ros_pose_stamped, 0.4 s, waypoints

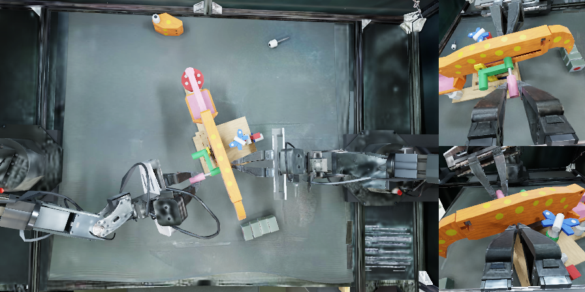R 6 -69 168, -3 97 -24, 100 3 -4, 0. L -26 22 174, 32 -78 -54, -95 -25 -20, 13. Camera 10 10 846, 5 -6 -100, 1 -100 6
right_pose: {position: {x: 0.0058, y: -0.0686, z: 0.1682}, orientation: {x: -0.559, y: -0.557, z: -0.418, w: 0.451}}
right_gripper: {position: 0.0000}
left_pose: {position: {x: -0.0263, y: 0.0218, z: 0.1740}, orientation: {x: 0.666, y: -0.571, z: 0.427, w: 0.220}}
left_gripper: {position: 0.0125}

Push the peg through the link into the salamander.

right_pose: {position: {x: 0.0056, y: -0.0666, z: 0.1695}, orientation: {x: -0.558, y: -0.557, z: -0.417, w: 0.452}}
left_pose: {position: {x: -0.0229, y: 0.0163, z: 0.1724}, orientation: {x: 0.667, y: -0.568, z: 0.429, w: 0.218}}
left_gripper: {position: 0.0000}
